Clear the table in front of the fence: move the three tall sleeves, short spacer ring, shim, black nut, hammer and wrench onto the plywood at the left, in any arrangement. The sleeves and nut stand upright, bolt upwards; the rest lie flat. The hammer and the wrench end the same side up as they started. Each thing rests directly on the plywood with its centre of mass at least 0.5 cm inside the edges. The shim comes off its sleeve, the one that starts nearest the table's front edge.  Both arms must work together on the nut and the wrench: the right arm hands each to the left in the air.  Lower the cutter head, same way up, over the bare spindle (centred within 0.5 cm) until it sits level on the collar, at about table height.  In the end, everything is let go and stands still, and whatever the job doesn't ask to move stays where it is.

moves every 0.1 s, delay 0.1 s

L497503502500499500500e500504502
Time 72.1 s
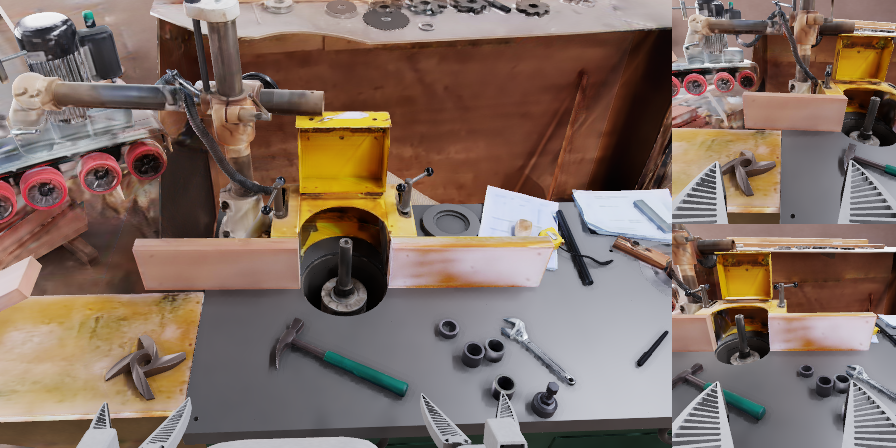C543 R548704371496536593600501504119e536653209 L423702366498536593600496504119e426651203

L489510507500495499500e500514506
L480522514499490497500e500529514
L474532521498487496500e499542523
L472539527498484496500e499551532
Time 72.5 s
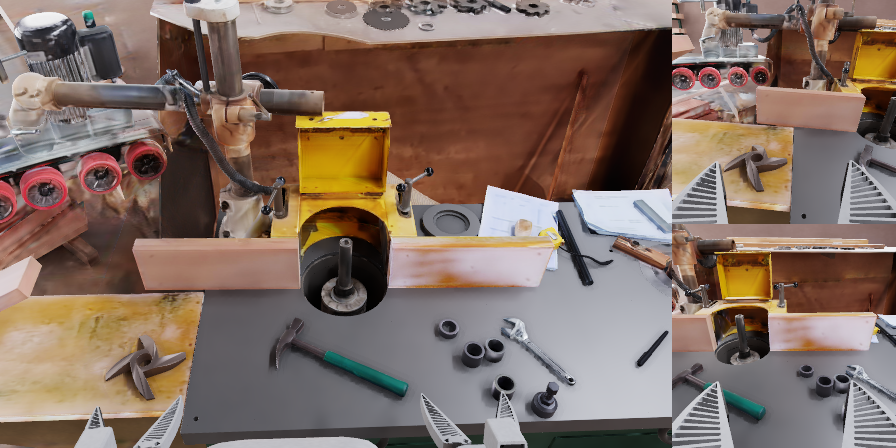C543 R548704371496536593600501504119e536653209 L415711370487538592598493517119e426661209

L474544533497483496500e499556541
L478546537496484496500e499557550
L483543541495485497500e499555558
L488539542494486498500e499550564
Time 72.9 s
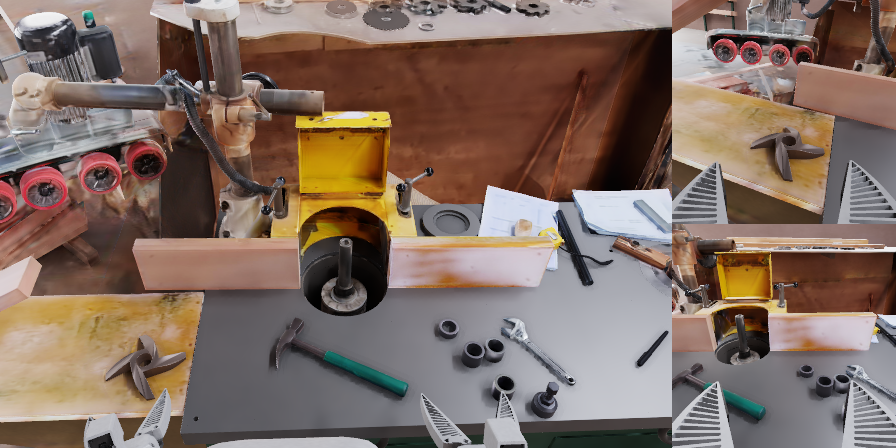C543 R548704371496536593600501504119e536653209 L405731382468545583591490541119e425680226

L492531543494488500500e500542567
L495521542494490502500e500534566
L497512538494492503500e499526562
L498505533495494503500e499518553
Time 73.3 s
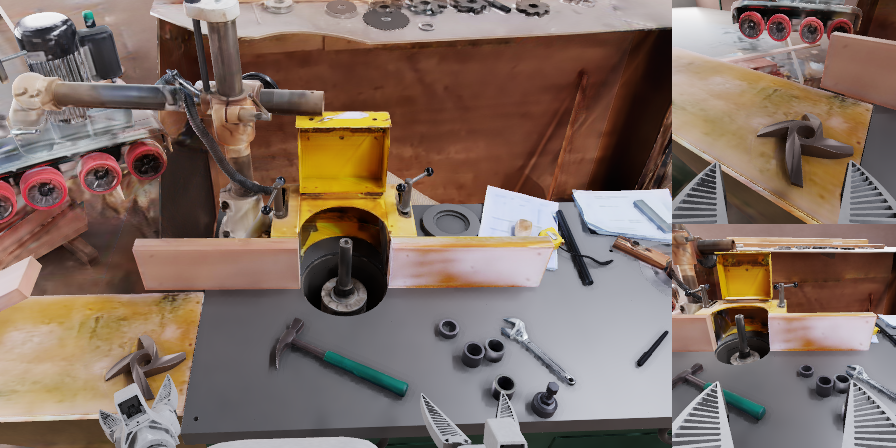C543 R548704371496536593600501504119e536653209 L402742394456552573584495554119e425694247

L499500526497496503500e499511541
L499498516498498502500e500506525
L499499507e500502511
L500500503
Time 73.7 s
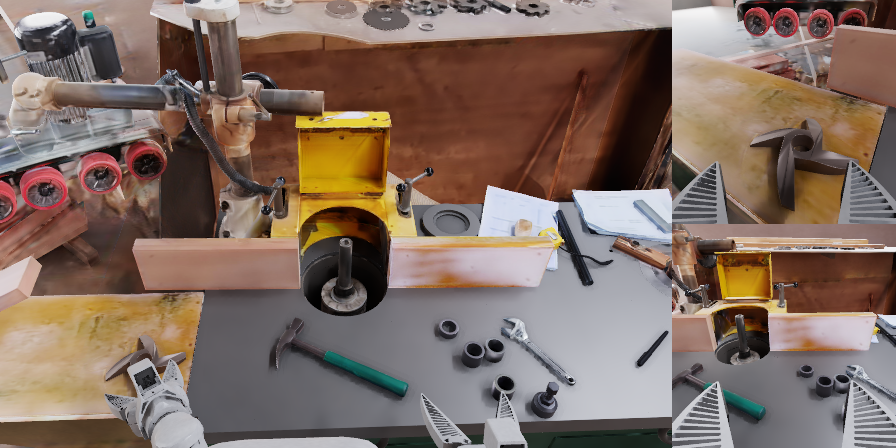C543 R548704371496536593600501504119e536653209 L401742402451554568581501559119e424699261

hold
hold
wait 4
L500500500500500500460
L500500500500500500460
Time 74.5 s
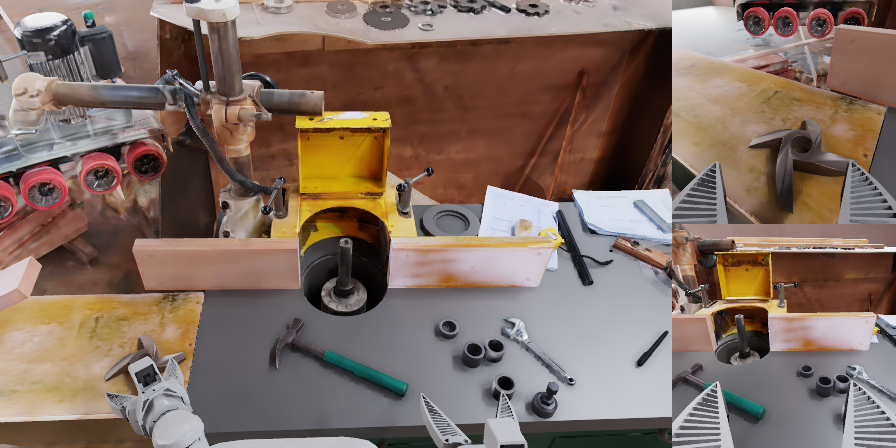C543 R548704371496536593600501504119e536653209 L401743403450554568581501559099e425699262

L500501500500500500460e512500496
L500501499500500500464e515500496
L499509501500500499474
L495514505500499500495
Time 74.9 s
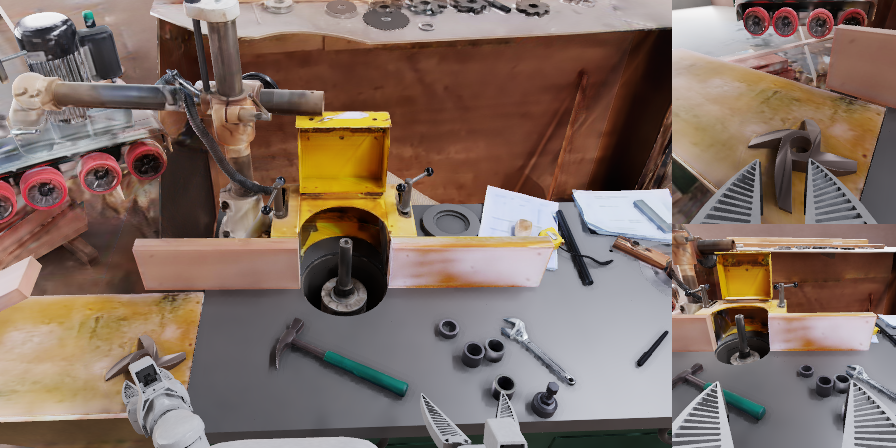C543 R548704371496536593600501504119e536653209 L401744403451555567581501559037e427699262

L494518508
L494518511
L494515510
L494511510
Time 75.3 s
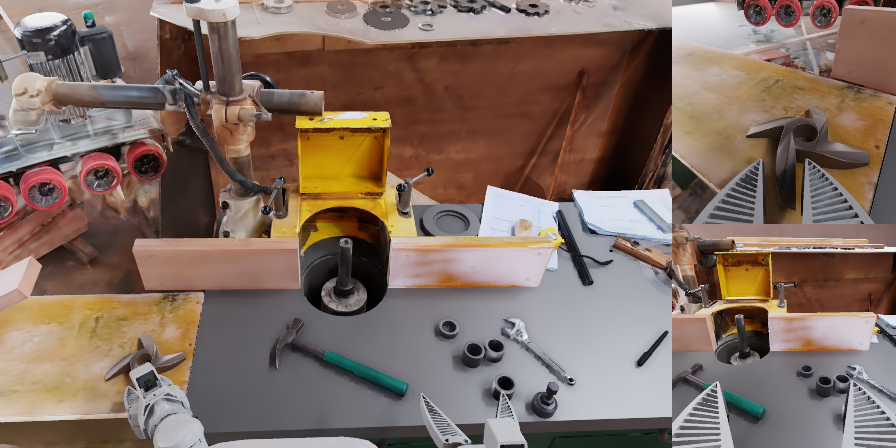C543 R548704371496536593600501504119e536653209 L398753405450556567580500560038e426699264

L495505510
L495500509
L497497507502501500462
L500497504502501500462
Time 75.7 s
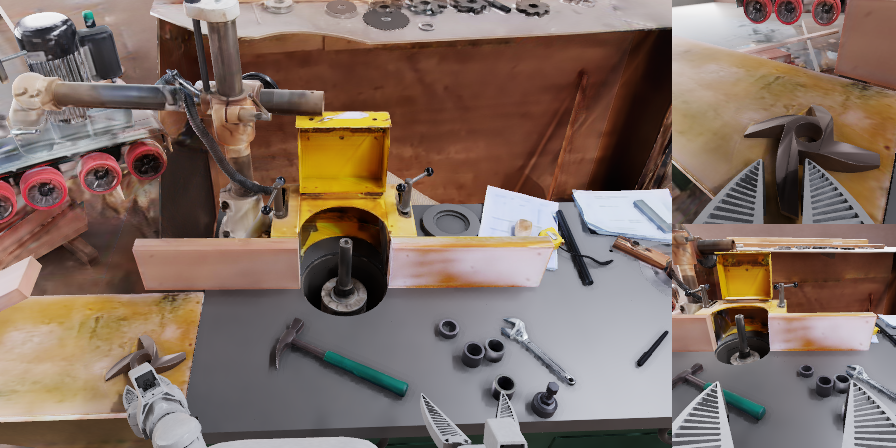C543 R548704371496536593600501504119e536653209 L397754408450555567580500559022e425700266

L500498502501500501479
L500498502501500501479
L500498501500500500479
L500498501
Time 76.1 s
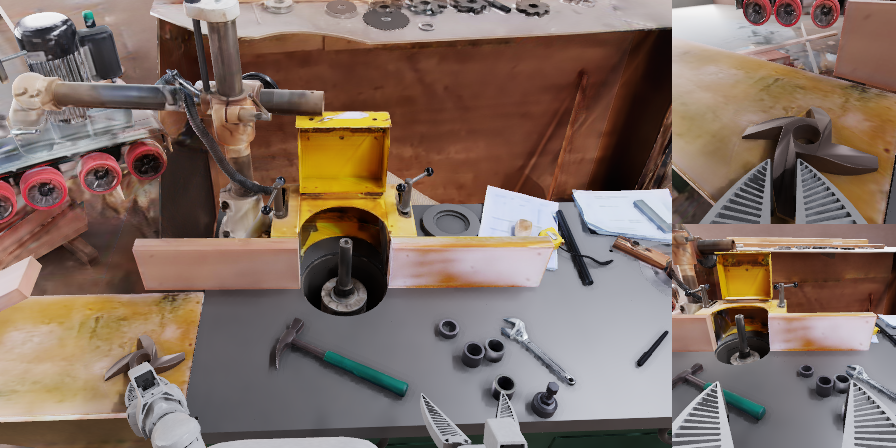C543 R548704371496536593600501504119e536653209 L396754408450555567580500560022e425699266

L501498501
L501498501
L500499502
L500499501
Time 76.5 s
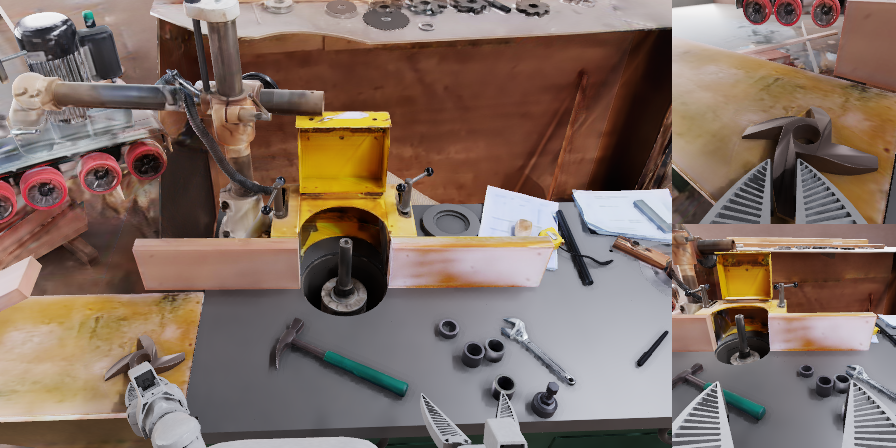C543 R548704371496536593600501504119e536653209 L397754408450555567580500559022e426700266

hold
hold
L501491501
L503484502501501500490
L513474507502504500490
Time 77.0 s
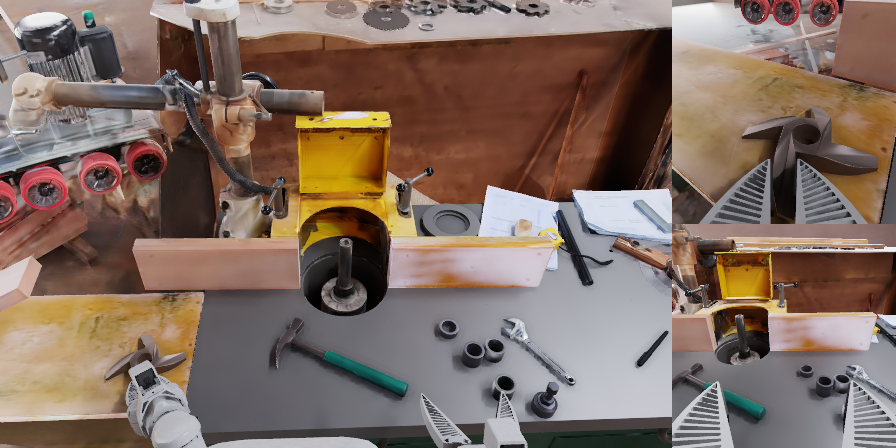C543 R548704371496536593600501504119e536653209 L397752408451555568581500559022e426700267

L524471510501507500490
L538472514501511500490
L547472520502513500490
L555474523502515499490e499501514
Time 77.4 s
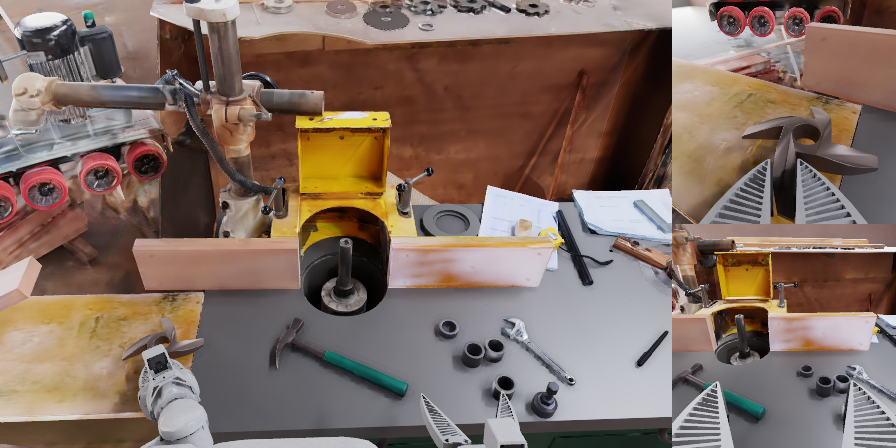C543 R548704371496536593600501504119e536653209 L412742414461554574589500546022e425700269

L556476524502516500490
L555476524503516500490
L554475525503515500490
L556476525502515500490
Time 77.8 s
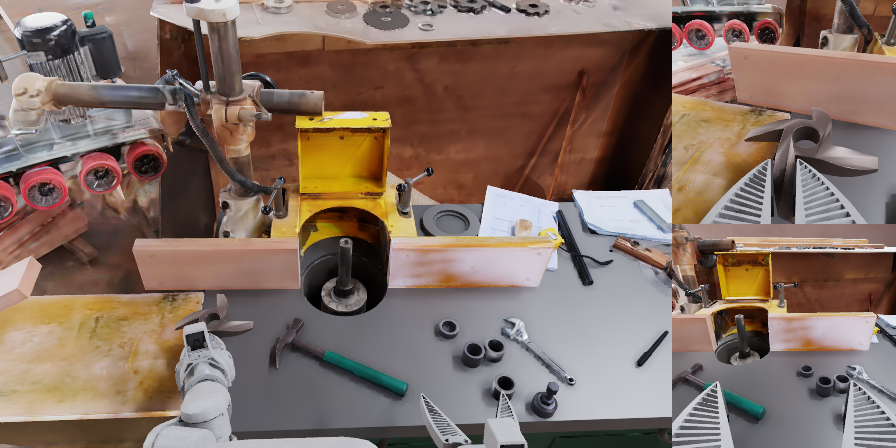C543 R548704371496536593600501504119e536653209 L435732424479552583597498525000e423700277

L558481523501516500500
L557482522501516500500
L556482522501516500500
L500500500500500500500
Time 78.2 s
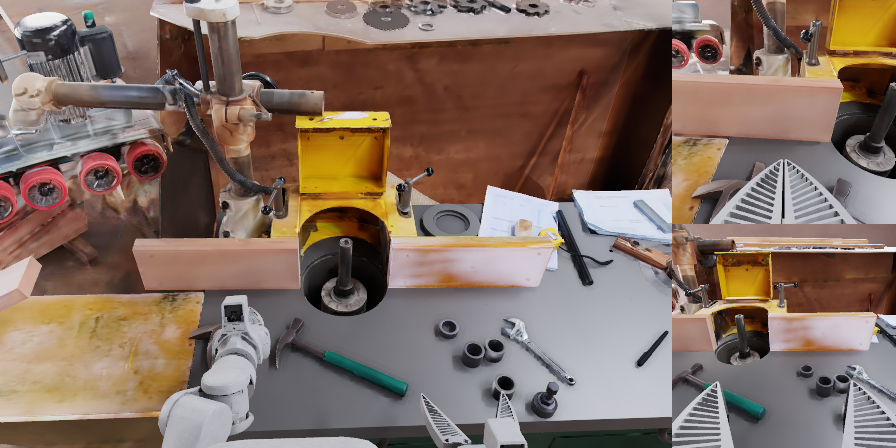C543 R548704371496536593600501504119e536653209 L459724434499550587600497502000e422700287

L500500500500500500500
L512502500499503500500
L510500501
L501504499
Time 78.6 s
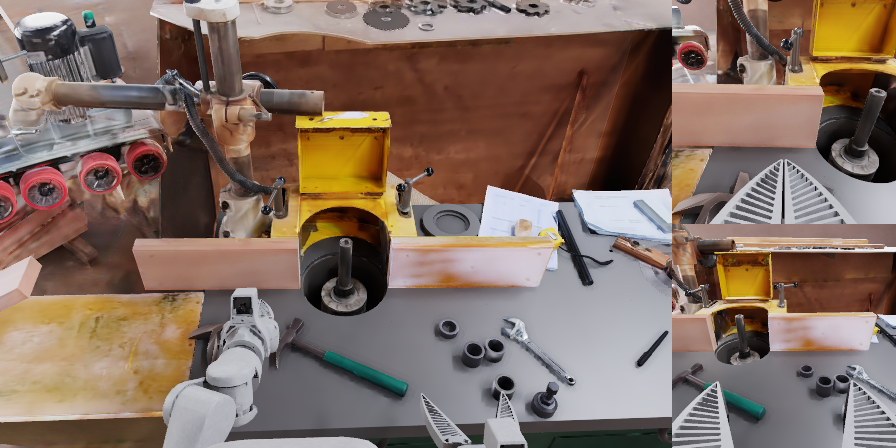C543 R548704371496536593600501504119e536653209 L459723434499549587600497502000e422699289

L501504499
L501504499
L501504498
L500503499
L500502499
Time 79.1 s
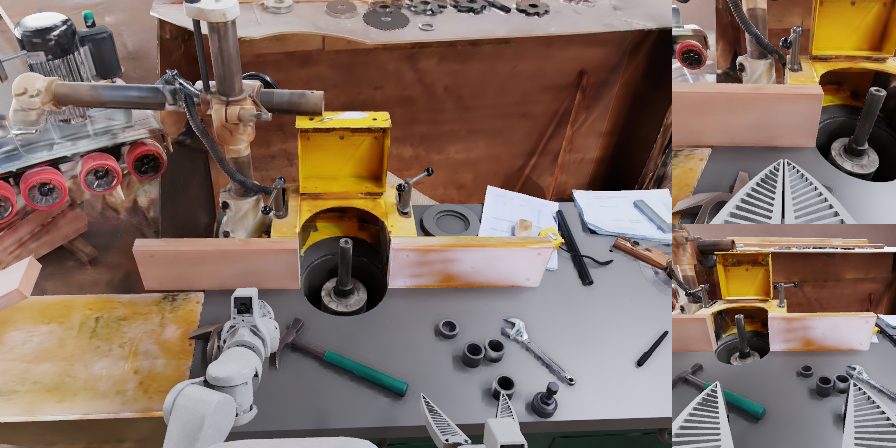C543 R548704371496536593600501504119e536653209 L459723434499550587600497502000e422699289

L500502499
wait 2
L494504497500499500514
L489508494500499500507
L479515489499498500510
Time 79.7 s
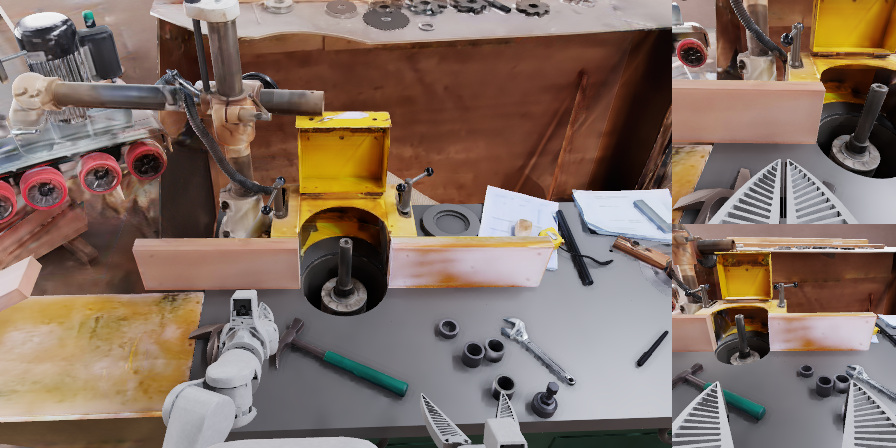C543 R548704371496536593600501504119e536653209 L458725433499550586600498503005e421699288

L474519485499498500505
L469524482498497501515
L466527480498496501512
L469524481498497501515
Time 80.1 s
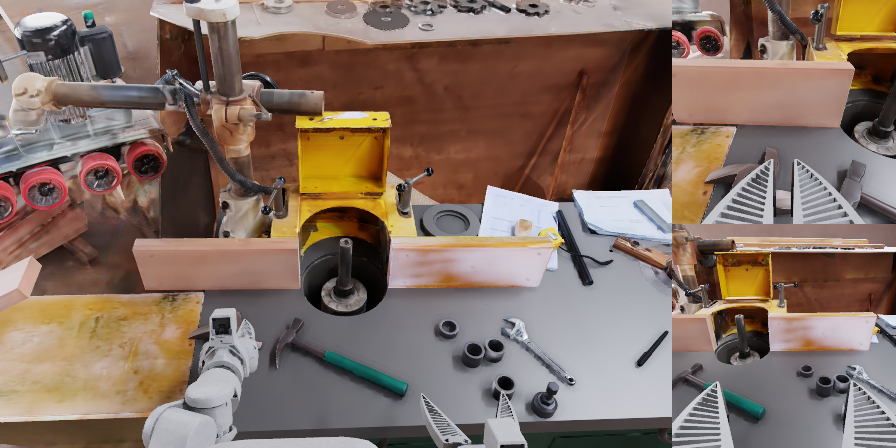C543 R548704371496536593600501504119e536653209 L444735426494553585600499508021e416699279

L472522482498498501510
L479516486499498500510
L484513489499498500506
L489510493500499500506
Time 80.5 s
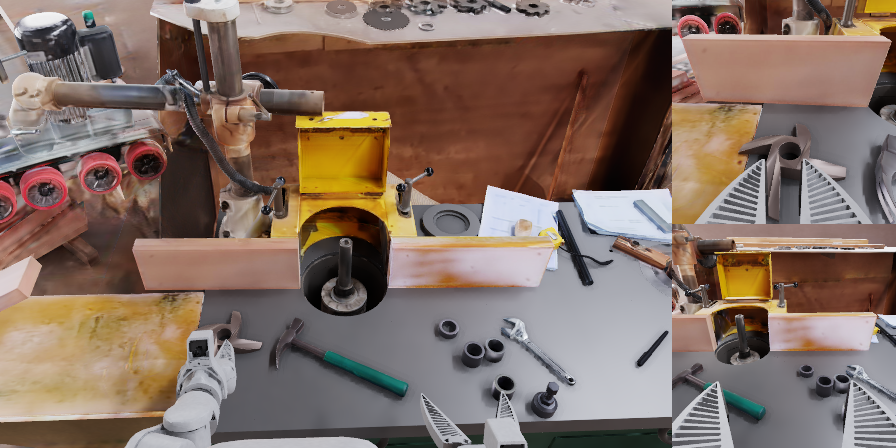C543 R548704371496536593600501504119e536653209 L435741421490554583599501511034e412698272

L491508495
L495504497
L499501498
hold
